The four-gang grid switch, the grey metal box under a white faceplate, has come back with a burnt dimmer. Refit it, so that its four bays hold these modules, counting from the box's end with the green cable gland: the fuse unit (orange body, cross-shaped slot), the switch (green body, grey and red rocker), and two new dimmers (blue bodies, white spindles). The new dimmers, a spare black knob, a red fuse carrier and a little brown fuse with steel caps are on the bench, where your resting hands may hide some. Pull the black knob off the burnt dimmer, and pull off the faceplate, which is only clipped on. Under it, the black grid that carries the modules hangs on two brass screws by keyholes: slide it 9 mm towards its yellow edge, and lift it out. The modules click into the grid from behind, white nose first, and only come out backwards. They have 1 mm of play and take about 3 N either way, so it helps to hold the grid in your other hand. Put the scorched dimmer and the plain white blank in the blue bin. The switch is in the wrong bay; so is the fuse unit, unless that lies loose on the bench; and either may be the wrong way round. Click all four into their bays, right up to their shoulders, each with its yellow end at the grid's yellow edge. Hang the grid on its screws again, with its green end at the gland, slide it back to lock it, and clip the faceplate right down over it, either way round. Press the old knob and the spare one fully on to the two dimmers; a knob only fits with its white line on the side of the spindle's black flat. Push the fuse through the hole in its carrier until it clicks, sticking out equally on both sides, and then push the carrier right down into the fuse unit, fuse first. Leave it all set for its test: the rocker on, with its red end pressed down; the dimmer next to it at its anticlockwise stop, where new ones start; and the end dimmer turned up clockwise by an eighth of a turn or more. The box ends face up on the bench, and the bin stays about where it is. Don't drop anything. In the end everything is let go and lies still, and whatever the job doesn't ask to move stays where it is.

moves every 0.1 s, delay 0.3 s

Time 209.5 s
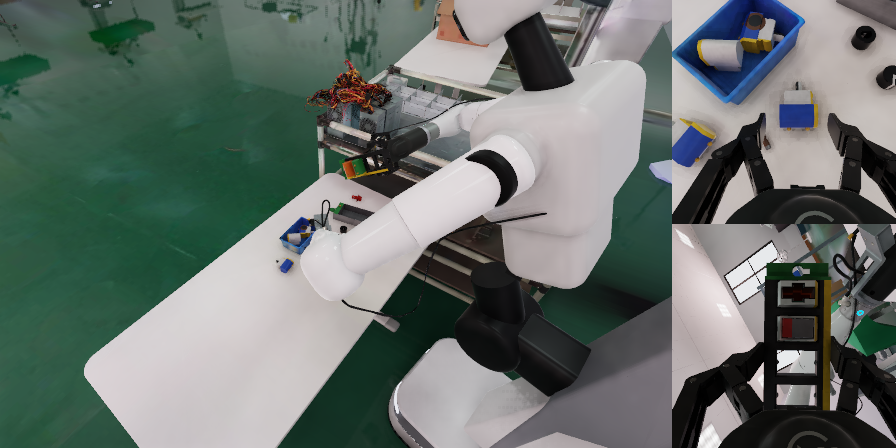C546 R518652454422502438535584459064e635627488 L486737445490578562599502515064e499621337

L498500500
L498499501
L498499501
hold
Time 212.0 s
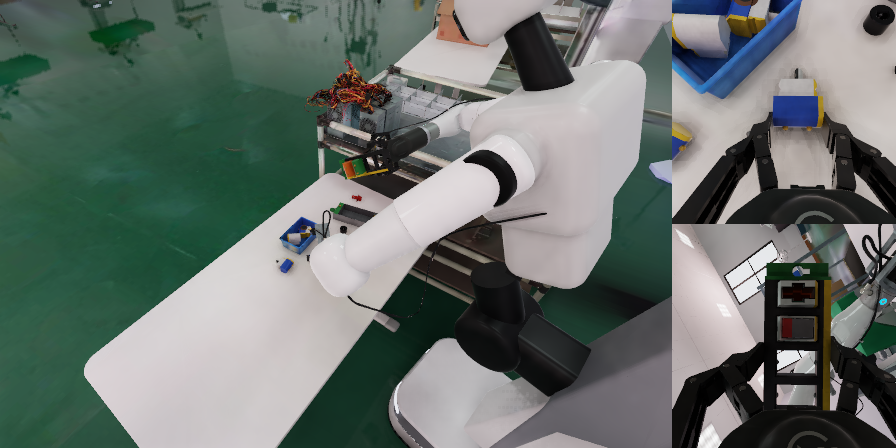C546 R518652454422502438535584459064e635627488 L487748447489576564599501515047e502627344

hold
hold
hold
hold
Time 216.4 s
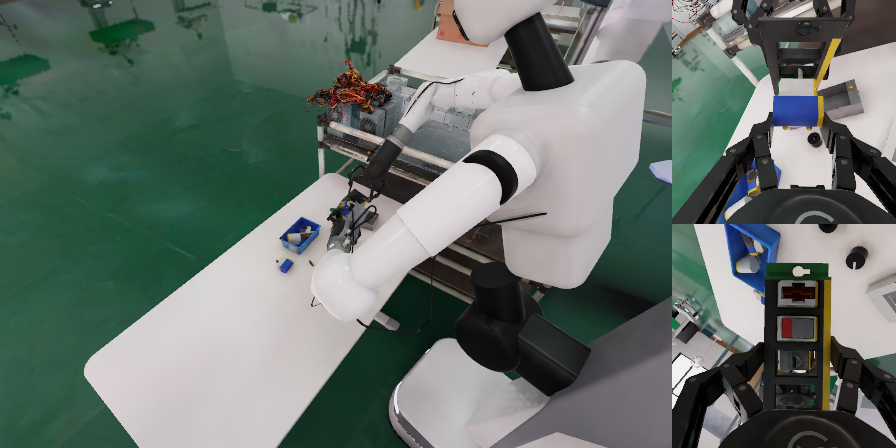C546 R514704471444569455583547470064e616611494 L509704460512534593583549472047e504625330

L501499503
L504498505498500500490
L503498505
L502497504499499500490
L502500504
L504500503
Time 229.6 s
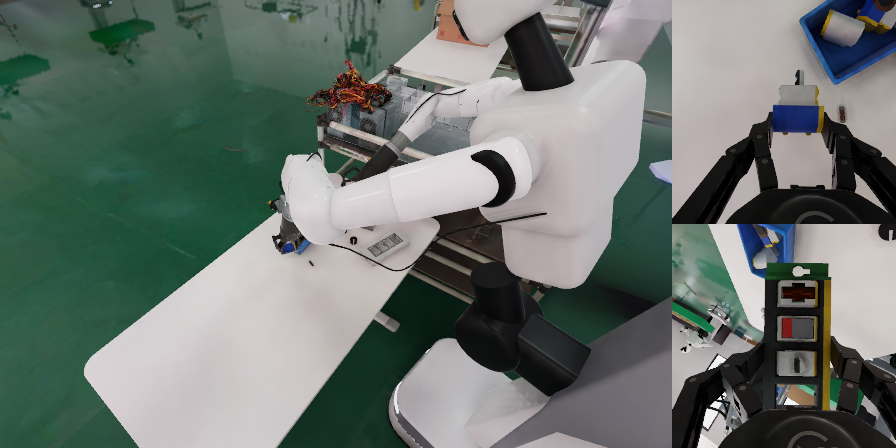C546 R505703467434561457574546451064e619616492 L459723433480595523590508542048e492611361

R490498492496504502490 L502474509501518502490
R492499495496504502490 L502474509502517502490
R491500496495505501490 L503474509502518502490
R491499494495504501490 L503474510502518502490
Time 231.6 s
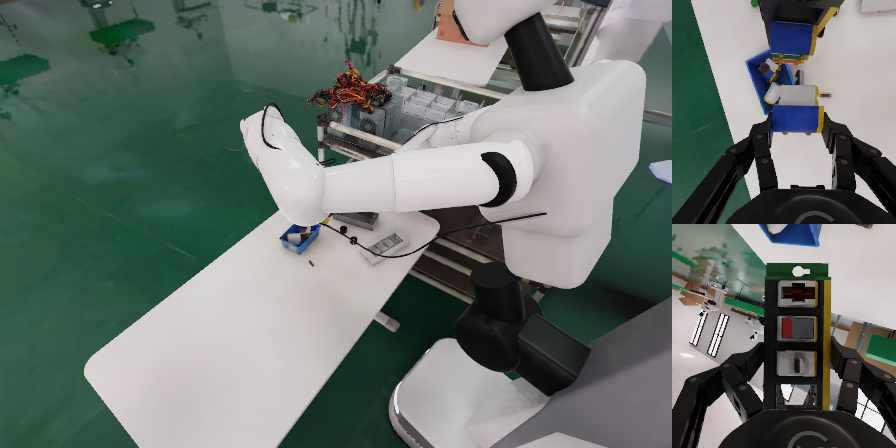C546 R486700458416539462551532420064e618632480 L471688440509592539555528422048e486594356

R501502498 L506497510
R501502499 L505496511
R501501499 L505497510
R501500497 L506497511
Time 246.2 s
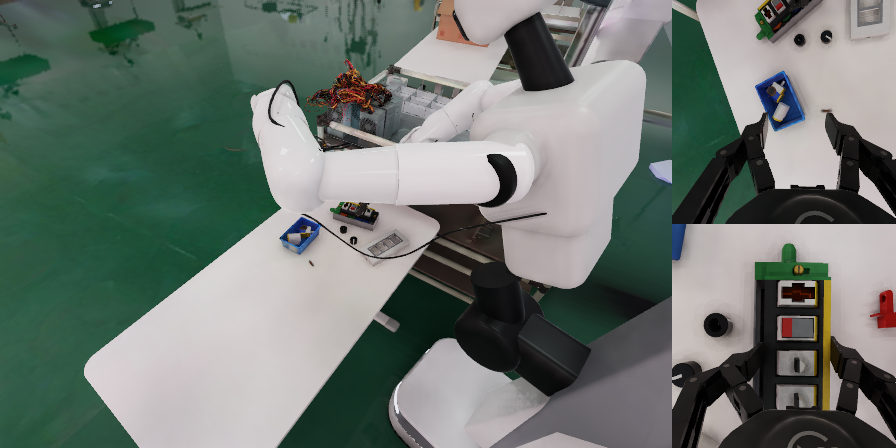C546 R519743500459590518540499592064e606617487 L481676445511590542551531420059e485584353

R502501501
hold
hold
R500500501
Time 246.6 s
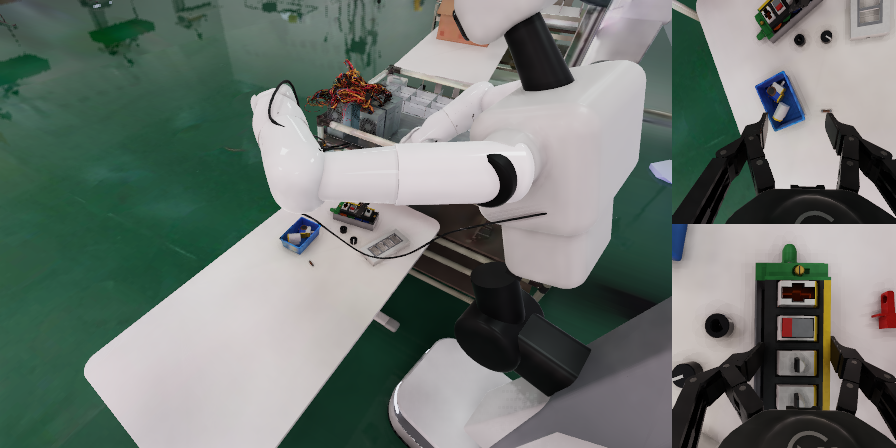C546 R519743500459589518540500592064e606618486 L481676445511590542551531420059e485584353

hold
R500500501500500500514
R499500500500500500513
R499500499500500500510
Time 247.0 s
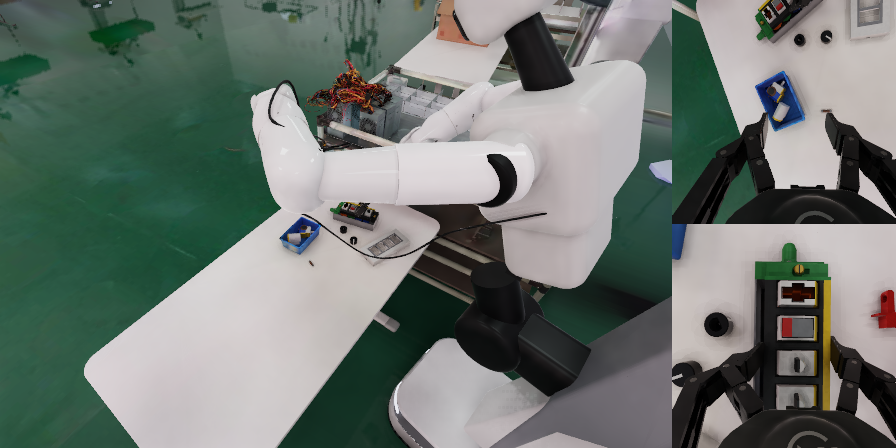C546 R519743500460590518540499592064e606618486 L481676445511590542551531420059e485584353

R499500498
R499500498
hold
hold
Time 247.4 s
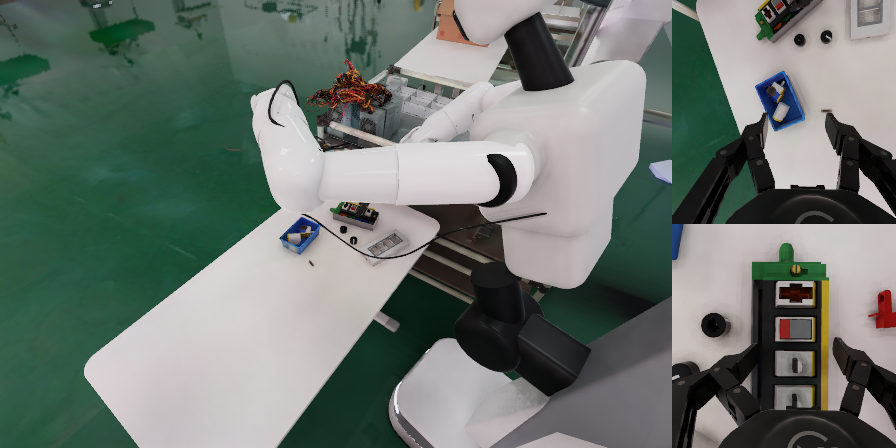C546 R519743500460590519540499592076e606618486 L481676445511590542551531420059e485584353

R498499496
R497499494
R498499496
R498500496
R497500494
R498500494
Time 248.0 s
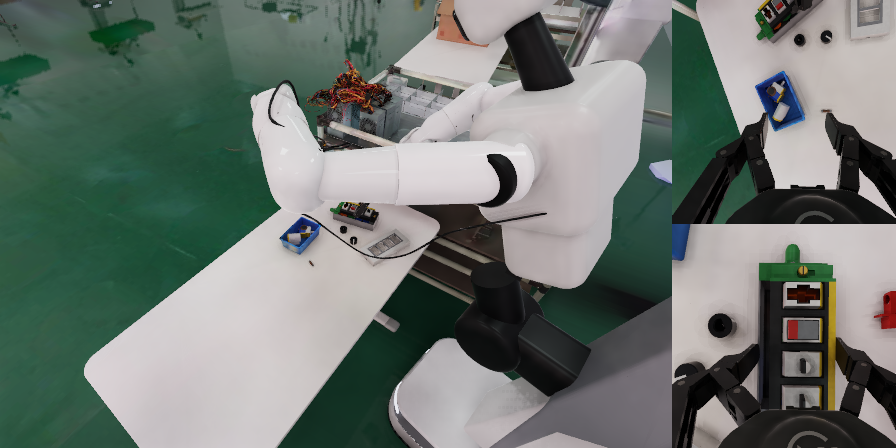C546 R518743499460590518540499592076e606618486 L481676445511590542551531420059e485584353

R497500493
R497500493
R498500494e502507496
R499500497e503506497
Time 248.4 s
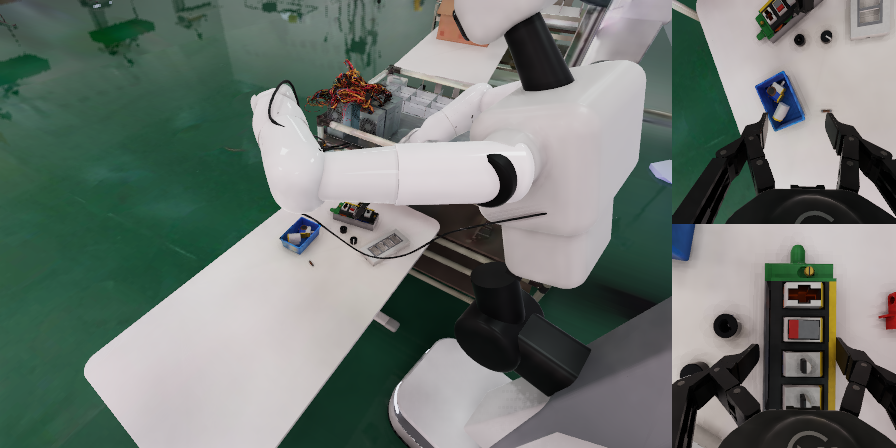C546 R518743497460590519540499592076e605618485 L481676445511590542551531420059e485584353

hold
hold
hold
R501491501
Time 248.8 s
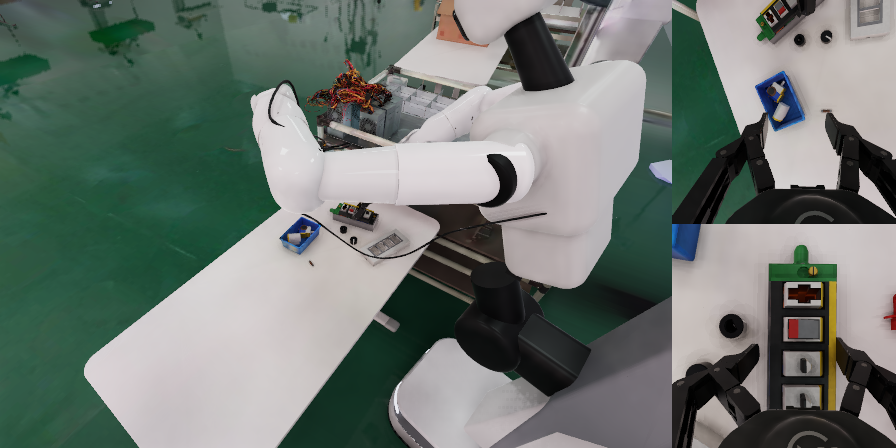C546 R517743496460590519540499592076e605620485 L481676445511590542551531420059e485584353

R502480503
R502478502500495500500
R503482500500490499500
R509486495500487498521
R509486491500484498521
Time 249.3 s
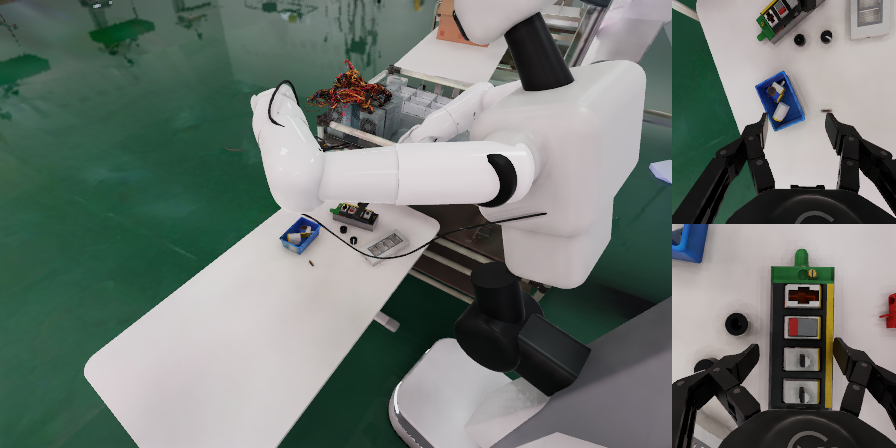C546 R517738495459590517538500593076e606617487 L481676445511590542551531420059e485584353

R513490488500482498514e516489512
R515491488500483499500e518492511
R520495484499484499500
R521497483499483499500
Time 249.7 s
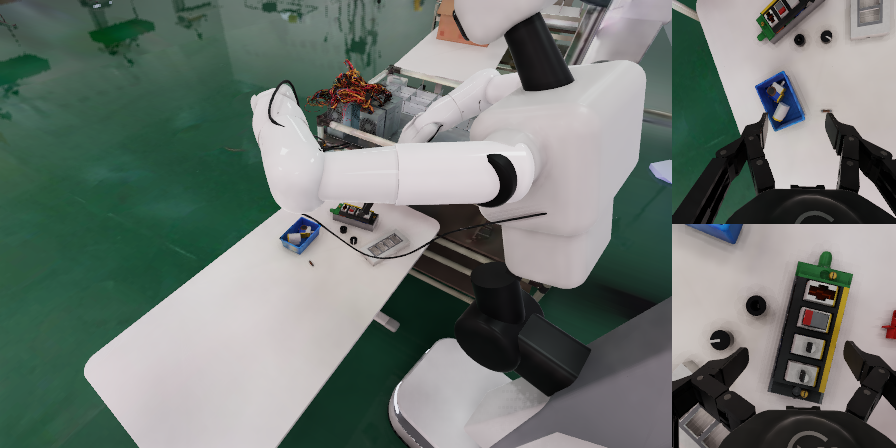C546 R520733490459591508515498599095e610610492 L481676445511590542551531420059e485584353

R523500481500483500500
R524502478500483500500
R525507476499483500500
R524509476499485500500
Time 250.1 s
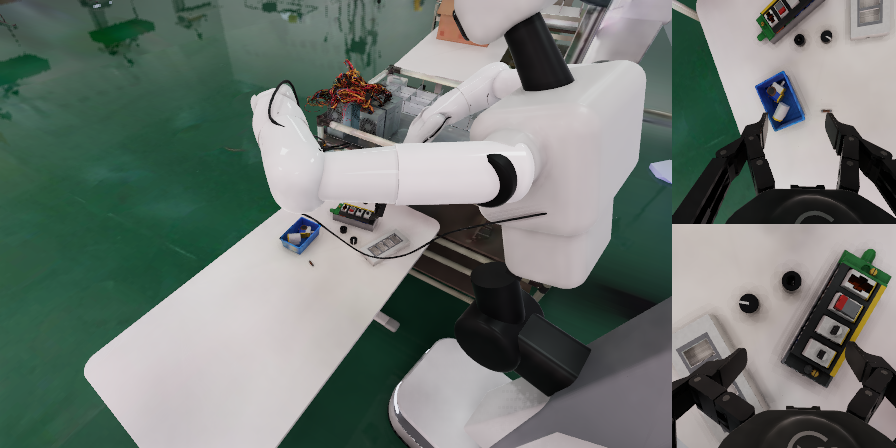C546 R527731482459591496488499599096e616607496 L481676445511590542551531420059e485584353

R518508484499491500500
R516509483499491501500e512510499
R515511481499490501500e511512497
R516512481499491500500
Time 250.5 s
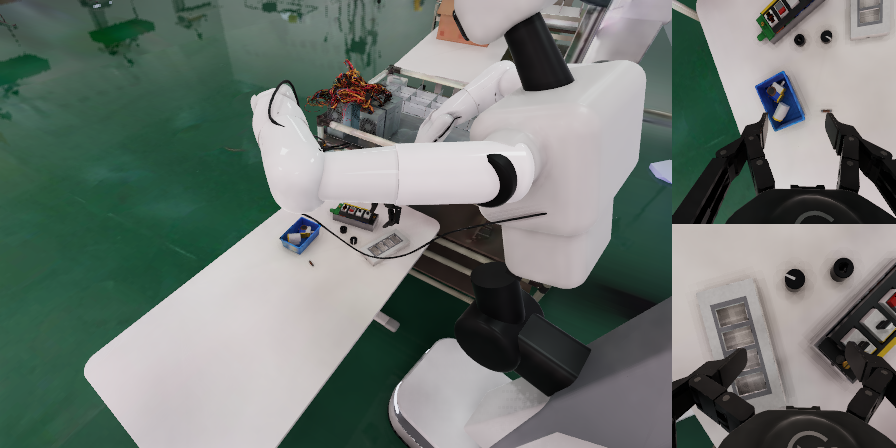C546 R536733471461591486464499593096e622607497 L481676445511590542551531420059e485584353

R510508488500494500500
R506507492500496500500
R506508491500495501500
R505508492499496500500
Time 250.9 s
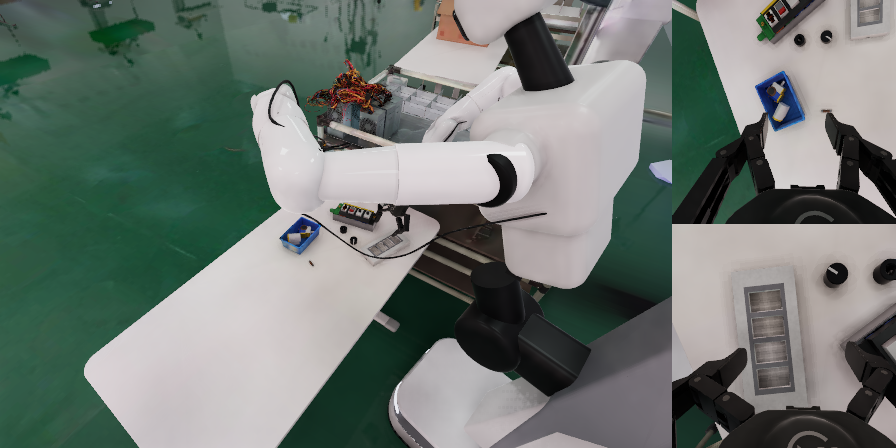C546 R542737463462590479451500587096e625611496 L481676445511590542551531420059e485584353

R505507494499498500500
R503505495500498500500
R503505495
R503505495500497500500
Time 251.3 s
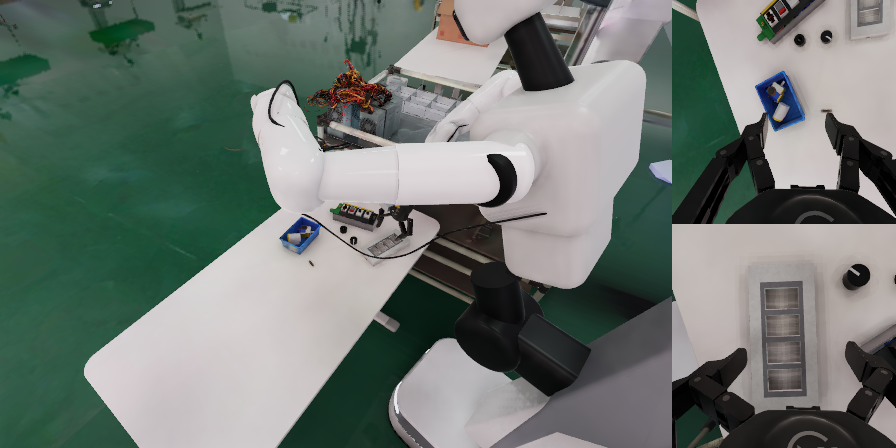C546 R544740459463590476446500584096e626613496 L481676445511590542551531420059e485584353

R503505494500497500500
R502504497
R501502499
hold
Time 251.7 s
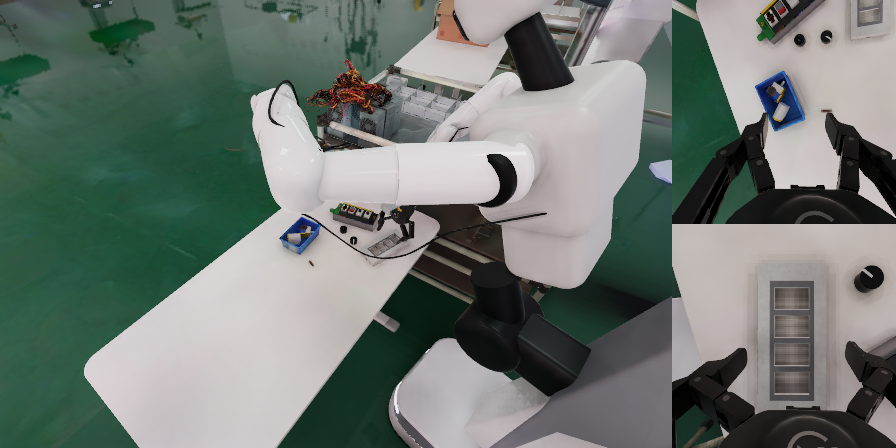C546 R545742457464590475443500582096e626614495 L481676445511590542551531420059e485584353

hold
hold
hold
hold
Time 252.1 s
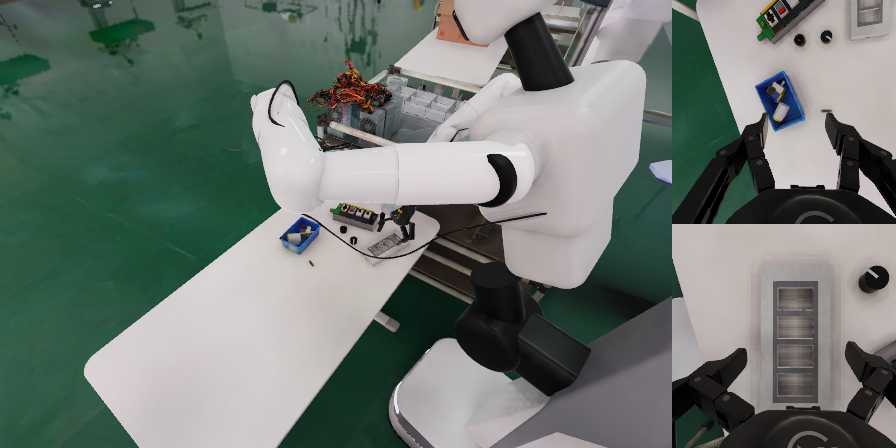C546 R545742456464590475443500582096e626615495 L481676445511590542551531420059e485584353

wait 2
R498507499
R497514498500499501500
R499511497
R499508498
R496508499
R497509498
R497508498
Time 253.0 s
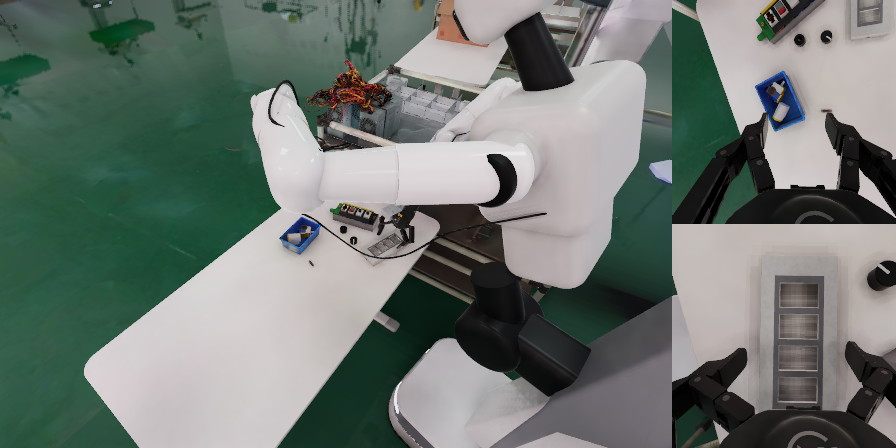C546 R545747456463589475442499581096e625618493 L481676445511590542551531420059e485584353

R498507499
R498506499
R498506498
R497507498
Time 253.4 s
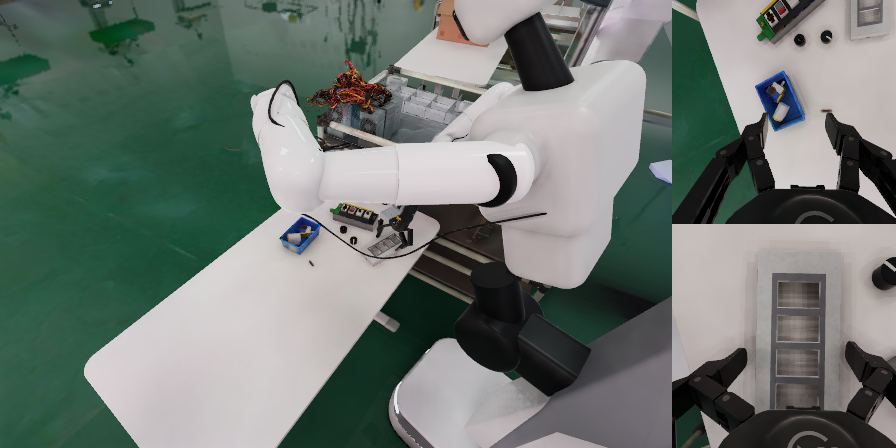C546 R545750456463589475442499581096e624620491 L481676445511590542551531420059e485584353

R498504499
R499501499499501500468
R499500500499500500468
R500500500500500499478
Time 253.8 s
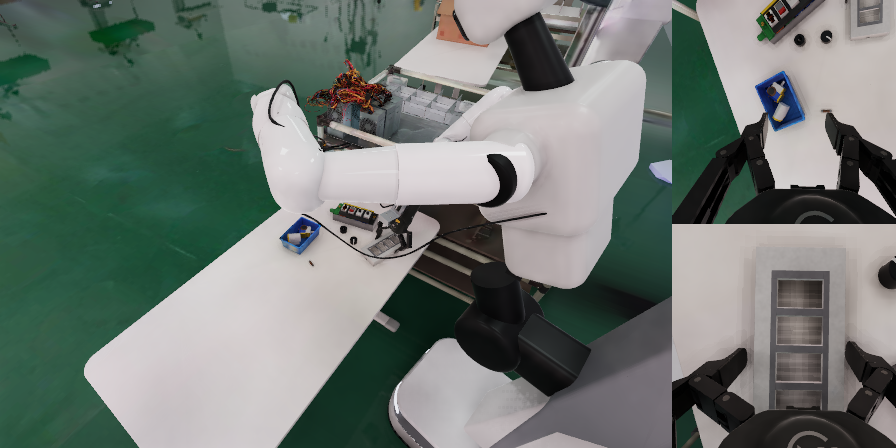C546 R544752455463589475442499581096e623622490 L481676445511590542551531420059e485584353

R500500500500501499485
R501501500500499500485
R501501500500500500485
hold
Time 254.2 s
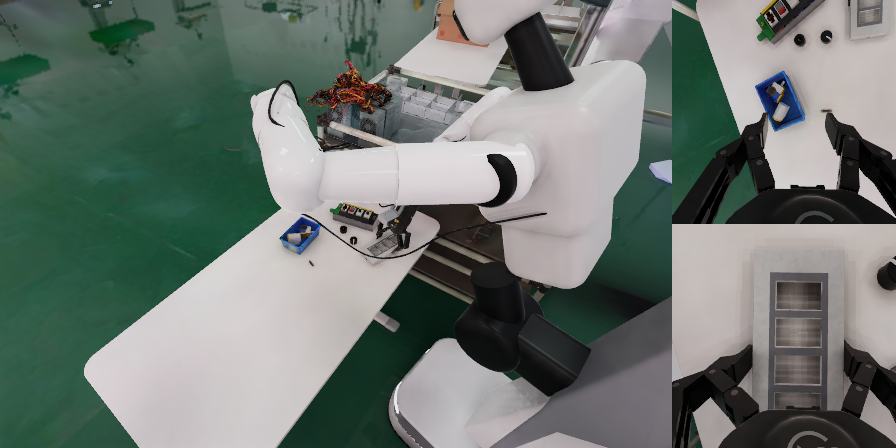C546 R544752455463589474442500582081e623623489 L481676445511590542551531420059e485584353

hold
hold
hold
R501492501
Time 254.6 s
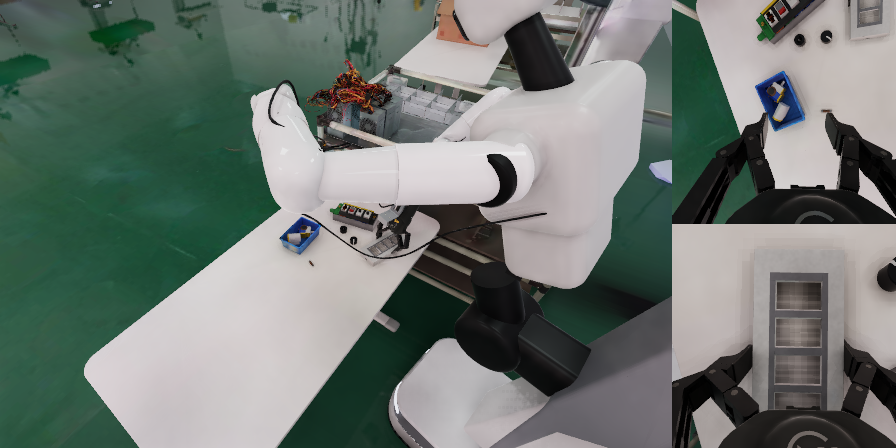C546 R543752455463589474442500582081e623623490 L481676445511590542551531420059e485584353

R501483501
R496478504
R495477506500501501490
R490476516500508501490
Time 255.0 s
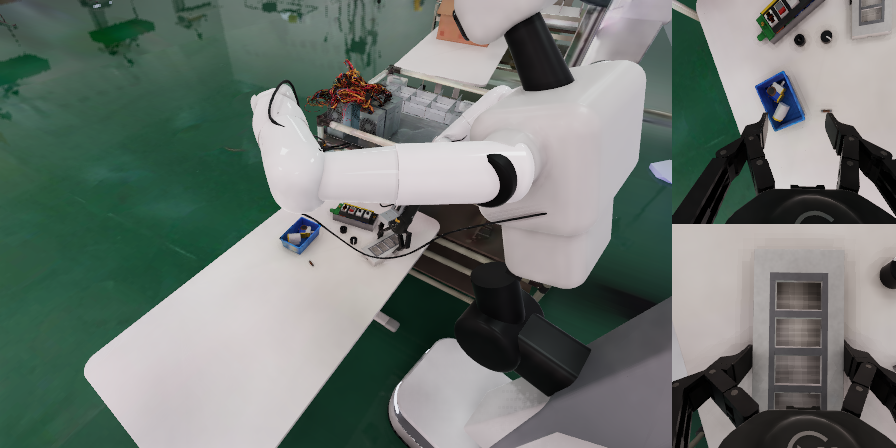C546 R545750455464590474442501582081e623620491 L481676445511590542551531420059e485584353

R485474526501513501490
R480473533501515501490
R479473535501516501490
R481478534501516500490
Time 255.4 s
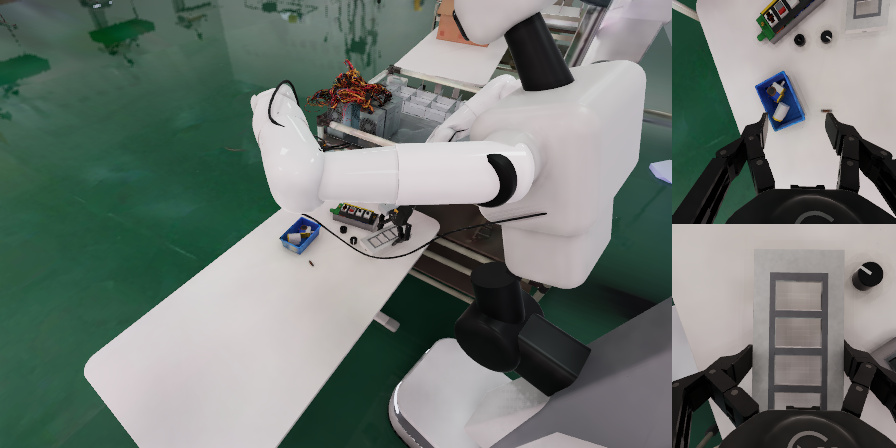C546 R542741461462590478452501588081e624614495 L481676445511590542551531420059e485584353

R482481532501515500490
R487487520501510501490e501499501
R486489519501510501490e501502499
R486491526500515500490
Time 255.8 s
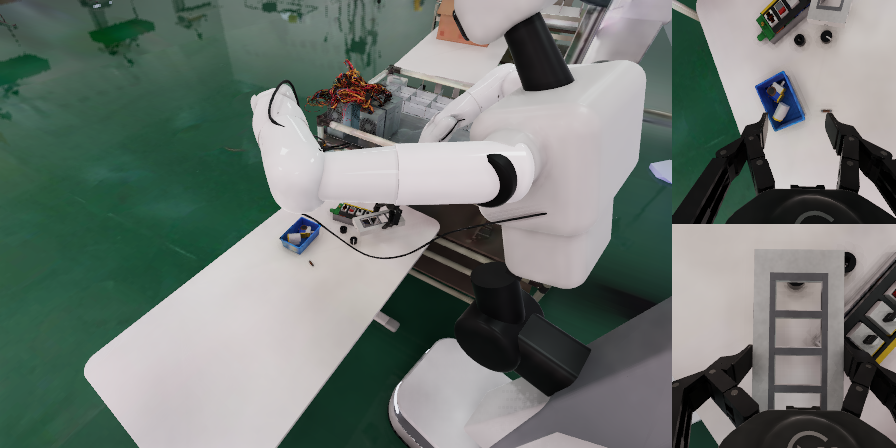C546 R536733473459590487473501596081e624609497 L481676445511590542551531420059e485584353

R488492519500509501490
R486493518500509501490
R485495525500516501490
R481495531502517501490
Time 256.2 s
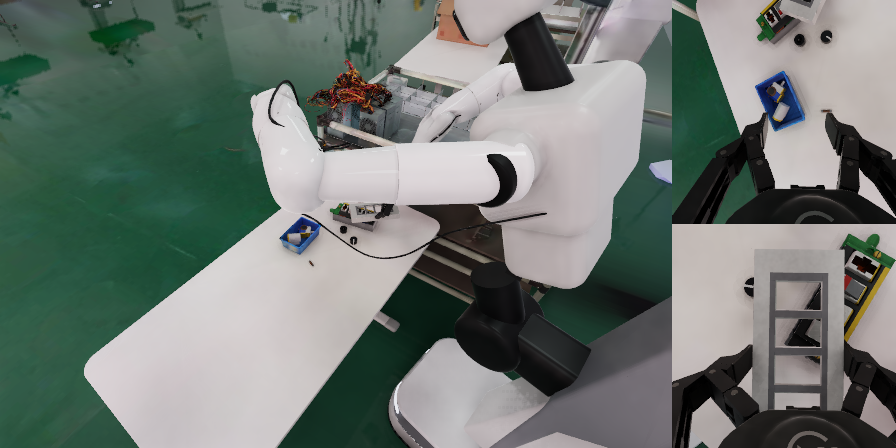C546 R532730483458591495490501600081e624608497 L481676445511590542551531420059e485584353

R482498528501515501490
R488499515500509501490
R489500512500508502490
R489502514500509502490
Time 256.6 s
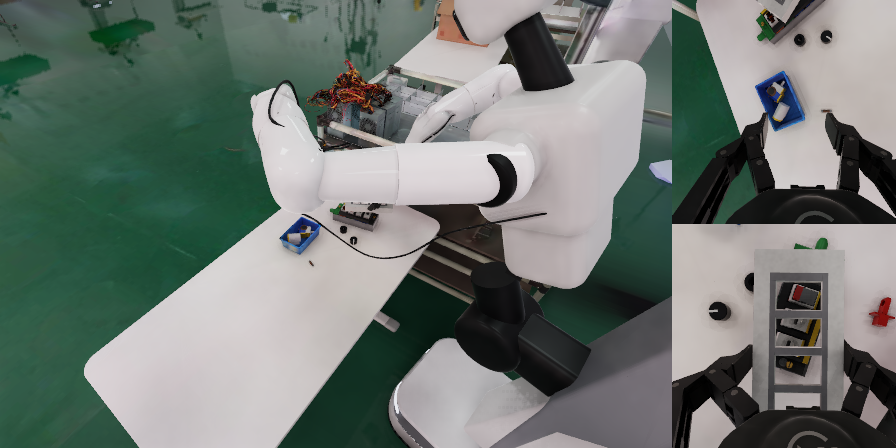C546 R528729495458591505513500599081e621609496 L481676445511590542551531420059e485584353

R489502515501508501490
R490501510501507501490
R491500506500505501490e496509494
R492501505500504501490
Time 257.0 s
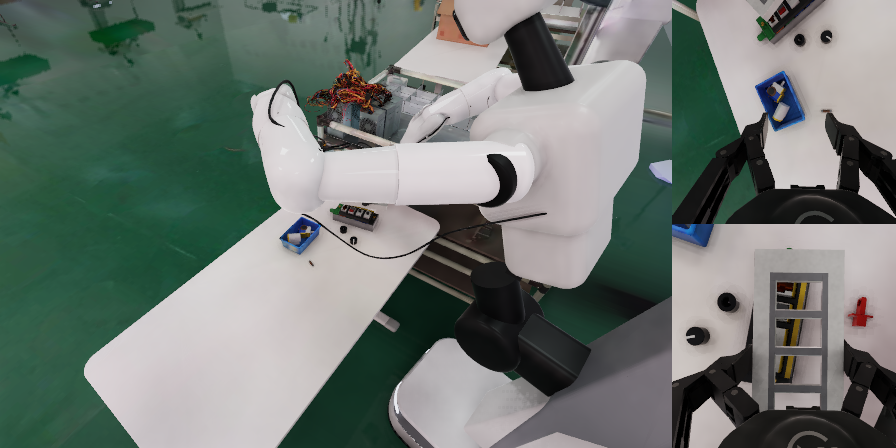C546 R525730502458590512526500597081e618611495 L481676445511590542551531420059e485584353

R494501505500505501490
R493500504500504502490
R493500505500503502490
R493501505500503501490
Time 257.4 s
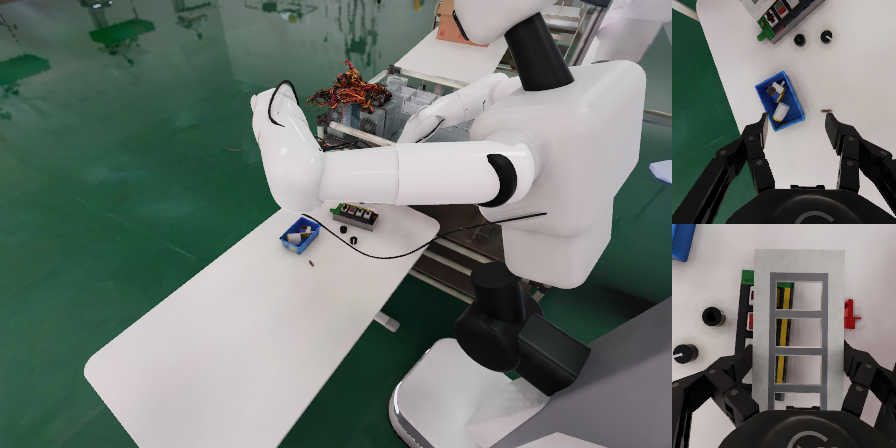C546 R523731506459590516534499594081e616614493 L481676445511590542551531420059e485584353

R492499502
R493498499
R495497499
R494497499
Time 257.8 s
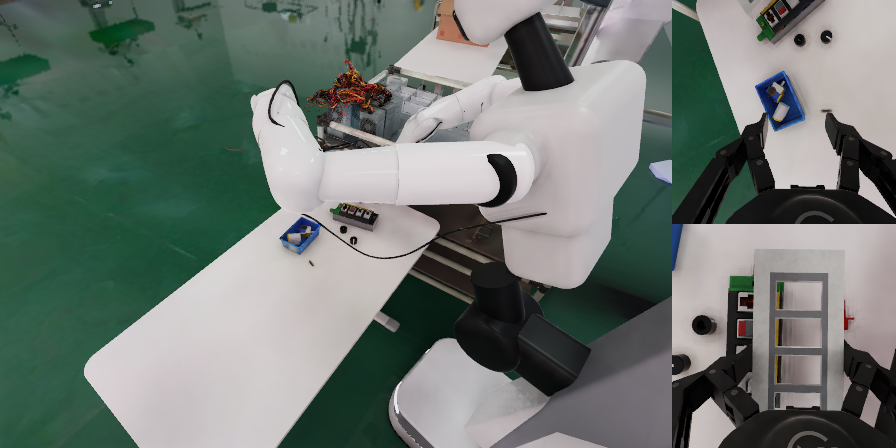C546 R523732509460590518538499592081e615615492 L481676445511590542551531420059e485584353

R494497499
R494497499
R496498499
R498498499
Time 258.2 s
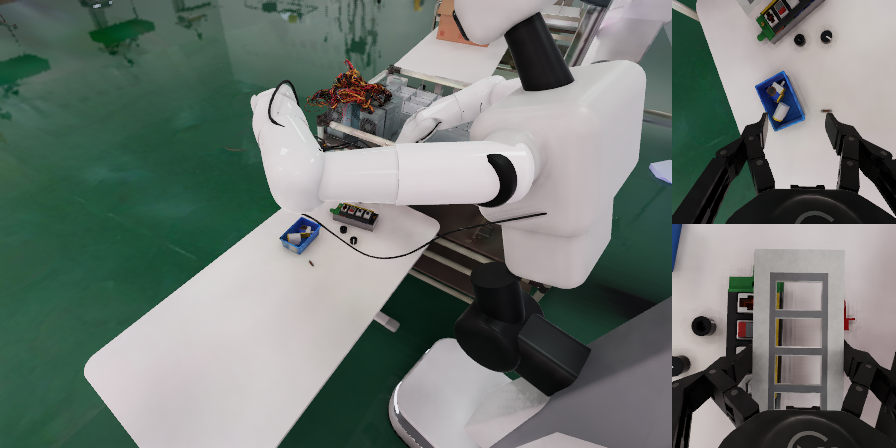C546 R522732509460590518539499592081e614615492 L481676445511590542551531420059e485584353

R498499499
hold
hold
hold
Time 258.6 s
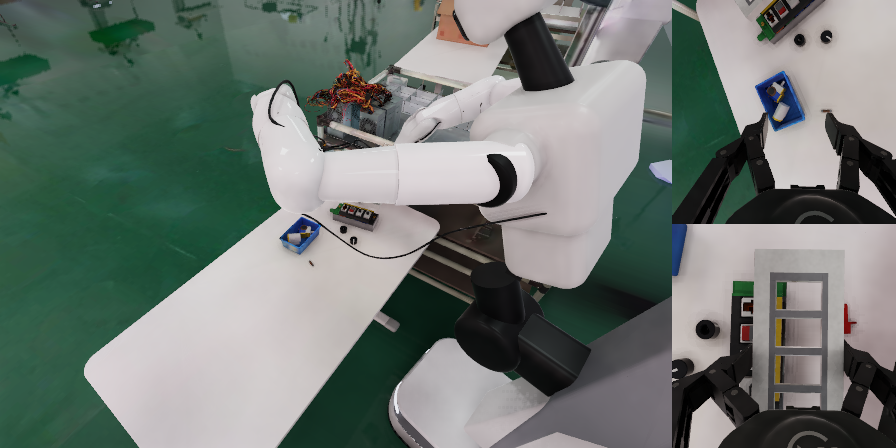C546 R521732509459589518539500592081e614615491 L481676445511590542551531420059e485584353

hold
R496502491500501500490
R492504481
R490506472500500501490
R491506473
R496505483
R497506490
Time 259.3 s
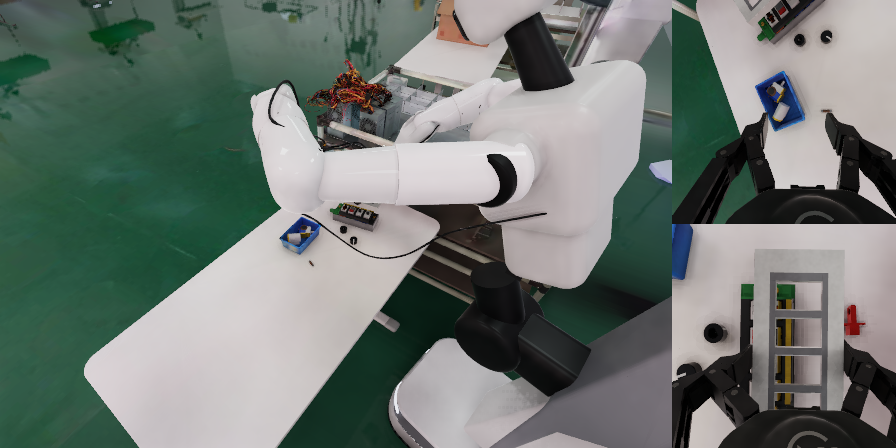C546 R519732505458589519540500591081e612617490 L481676445511590542551531420059e485584353

R498509493
R499513494
R499513496
R502513499
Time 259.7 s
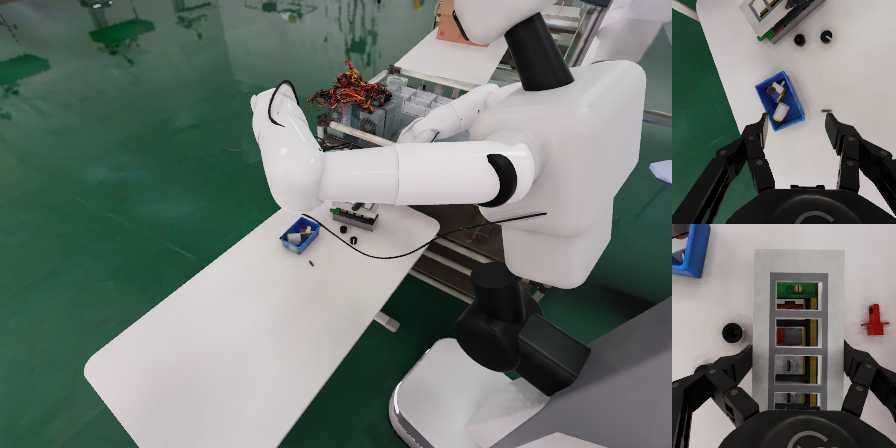C546 R517734499458589519540499592081e610620487 L481676445511590542551531420059e485584353

R501508498
R501507498
R500507498
R502509498
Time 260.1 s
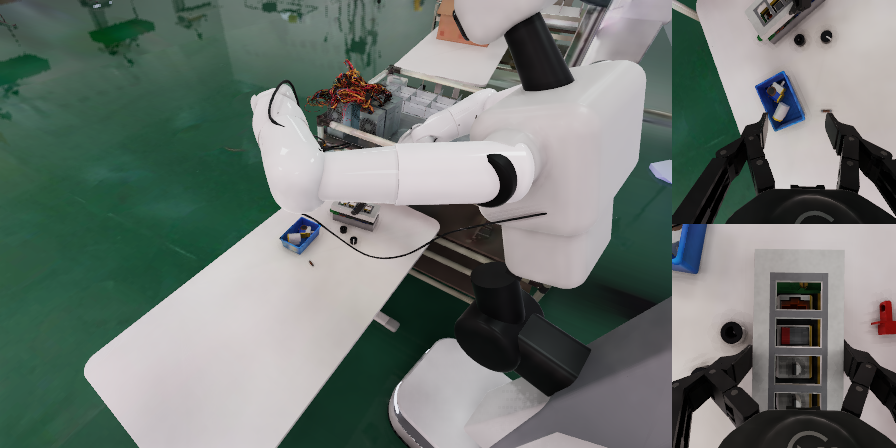C546 R516739498458589519540500591081e609622485 L481676445511590542551531420059e485584353

R502509499
R501509499
R501506498
R501503497
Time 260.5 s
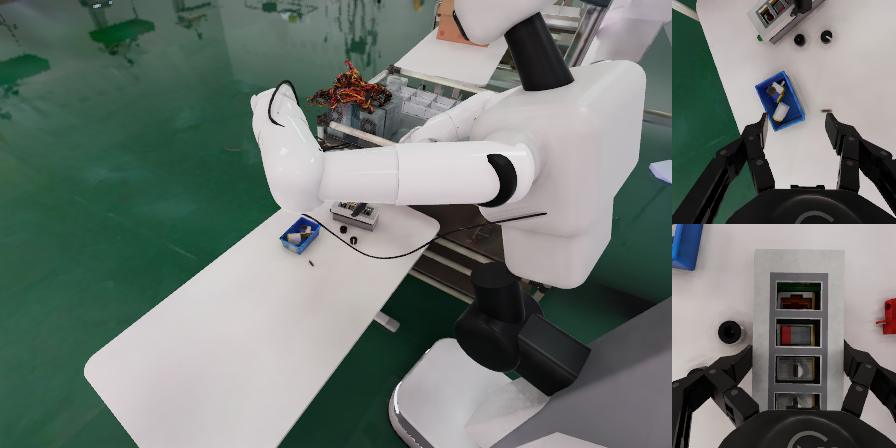C546 R516741498458589519540500591081e609623484 L481676445511590542551531420059e485584353

R501501498
R501501499
R501501499
hold
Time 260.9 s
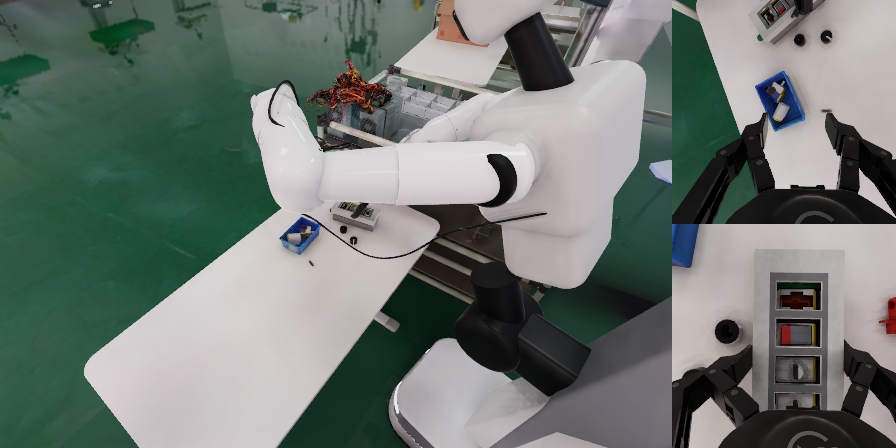C546 R516743498458589519540500592081e609624483 L481676445511590542551531420059e485584353

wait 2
R501500499
R502500499
R503500500
R503501502
R502502502
R502503501
R500503500
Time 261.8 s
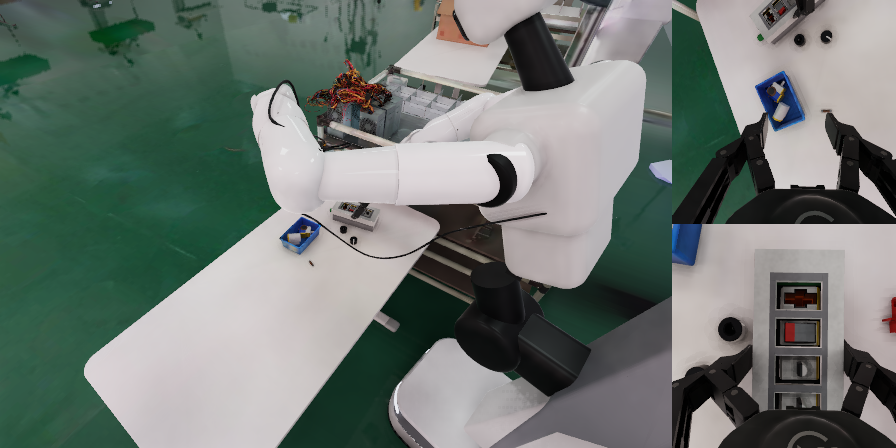C546 R516743497458589518540500592081e609624483 L481676445511590542551531420059e485584353

R500503500
R499503500
R500503500
R500504499
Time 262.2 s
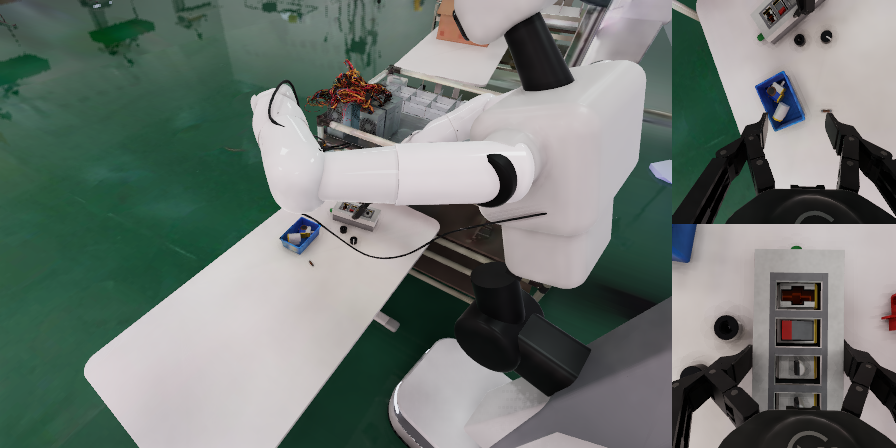C546 R517744497458589519540500592081e609625483 L481676445511590542551531420059e485584353

R501506499
R502506498
R504506498
R505507498
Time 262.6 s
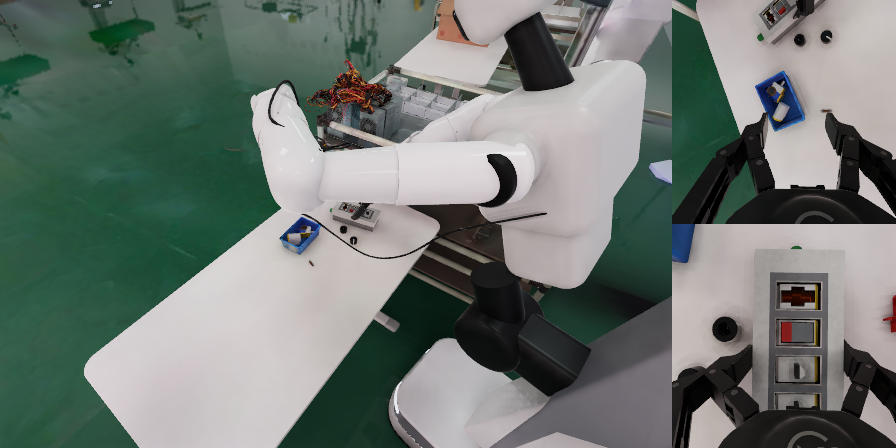C546 R517745497458589519540500592081e609625482 L481676445511590542551531420059e485584353

R507509497
R500500500500500500490
R500500500
hold
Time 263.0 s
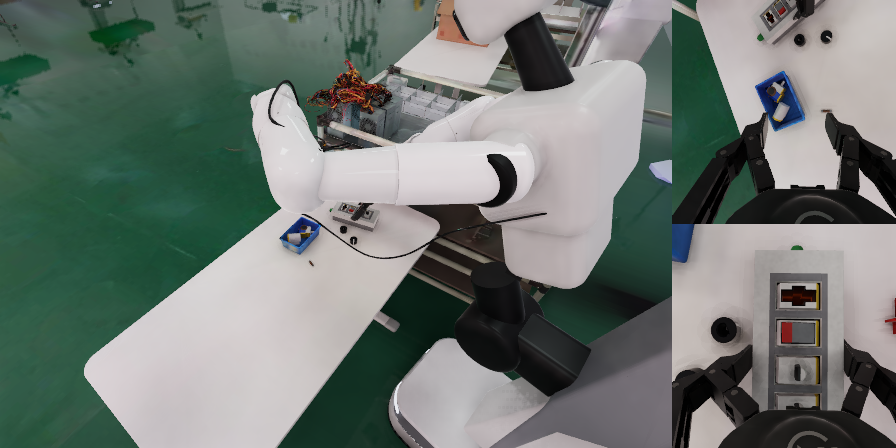C546 R516746498457588519540499592081e609626482 L481676445511590542551531420059e485584353

hold
R501501500500500500514
R501501500500500500513
R501501500500500500510
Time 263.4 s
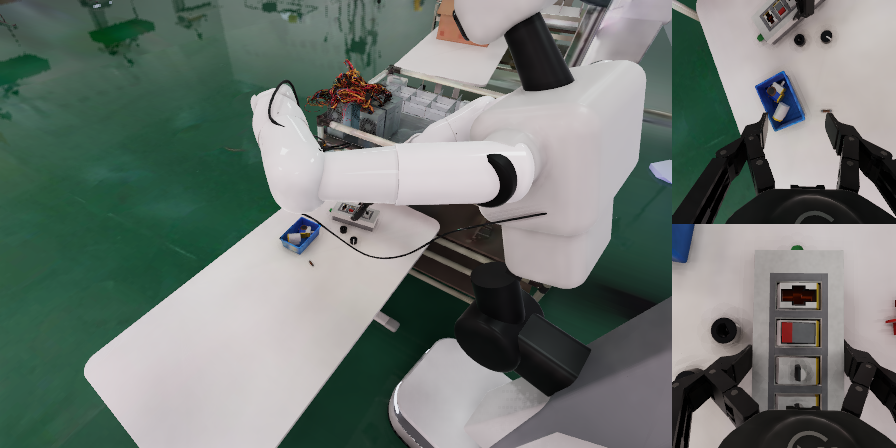C546 R516746498457588519540499592081e609626482 L481676445511590542551531420059e485584353

hold
hold
hold
hold
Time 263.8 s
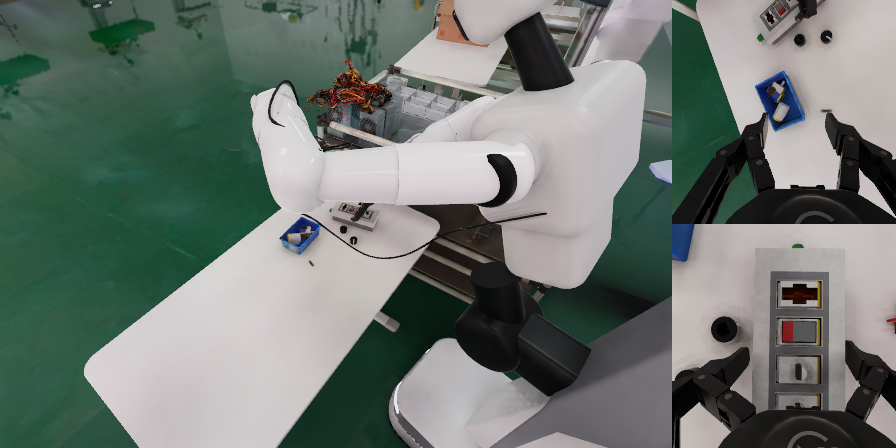C546 R516746497457588519540500592093e609626482 L481676445511590542551531420059e485584353

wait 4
R500492500
R500484500
R498477502
R498475503
R495469501500499498500
R494465500499498496500
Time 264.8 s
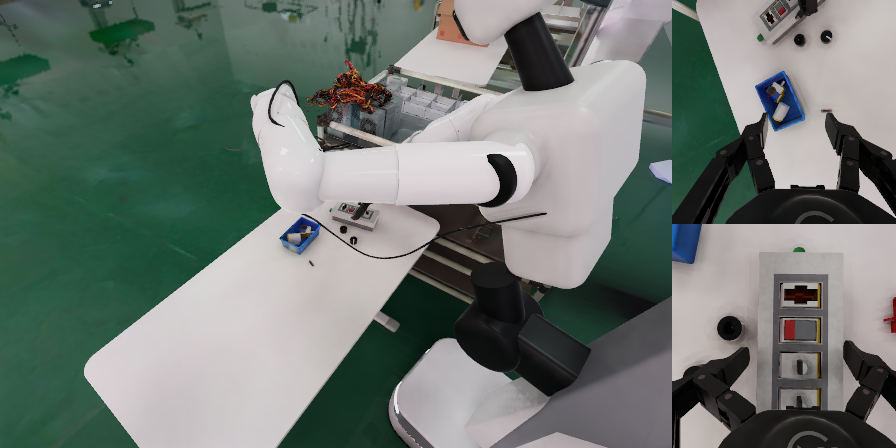C546 R517742497457588519539500592093e609624484 L481676445511590542551531420059e485584353

R490477500499499499460
R490493497498501501460e496499499
R494503496497501500460
R495501496497501500460
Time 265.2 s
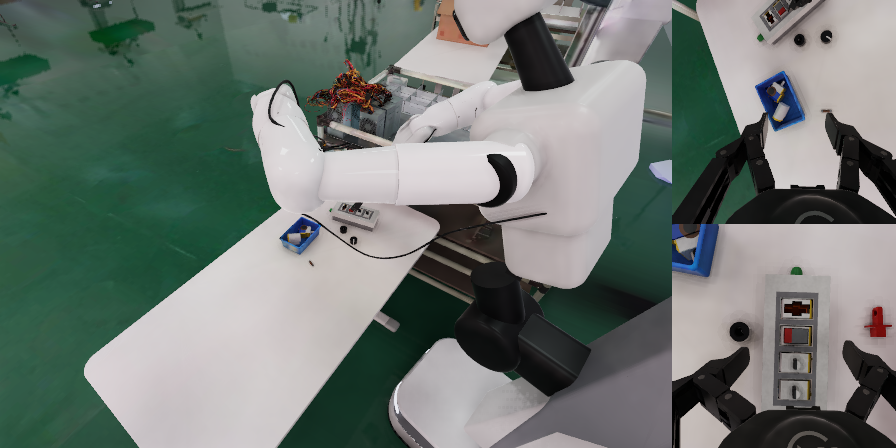C546 R515731497459590518538499593087e608617487 L481676445511590542551531420059e485584353

R497499498499501501460
R497498499500500501464
R498499499500499500480
R499499499500500500495
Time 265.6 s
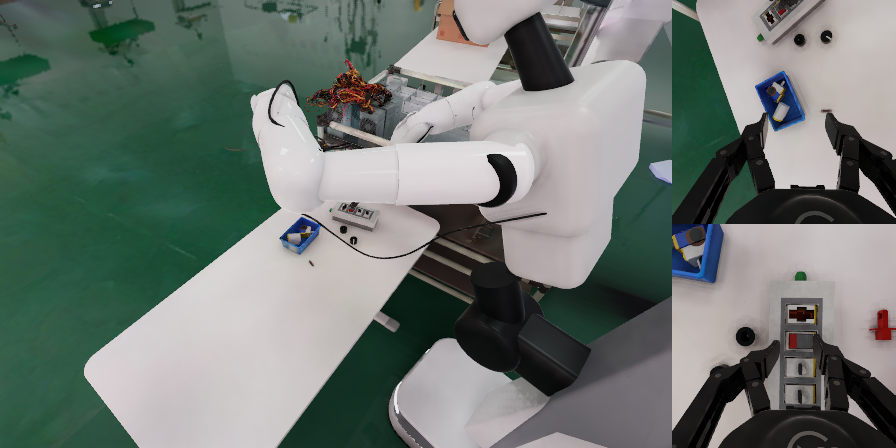C546 R513731497459590516539502592029e606617487 L481676445511590542551531420059e485584353

R498498499
R499499499
hold
hold
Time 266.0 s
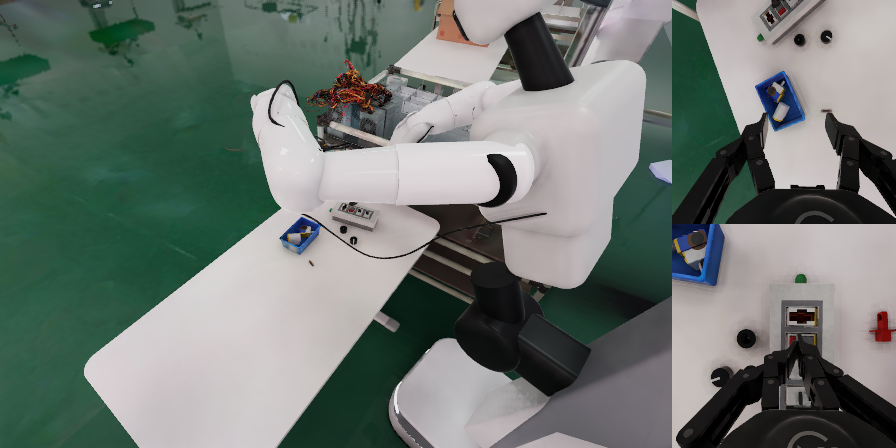C546 R513731497459590516539502592000e606617487 L481676445511590542551531420059e485584353

hold
R499503500
R498506500
R498506499
R499506498
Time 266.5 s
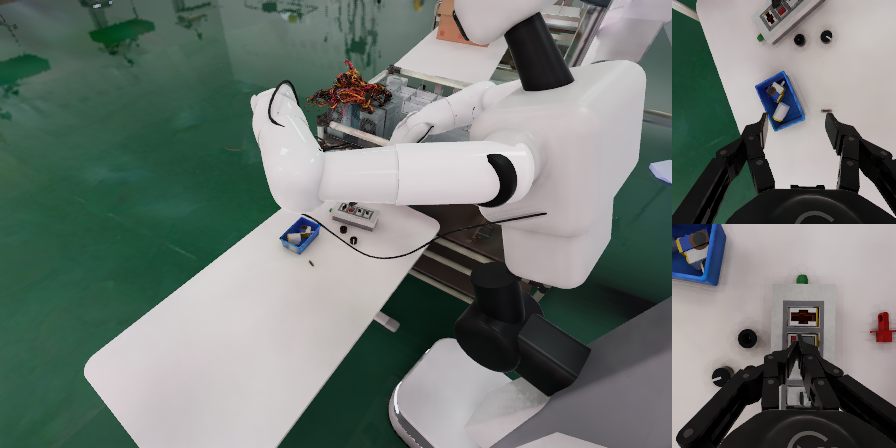C546 R513731496459590516539502592000e606617487 L481676445511590542551531420059e485584353

R499507499
R499507499499499500500
R500507499
R500508499
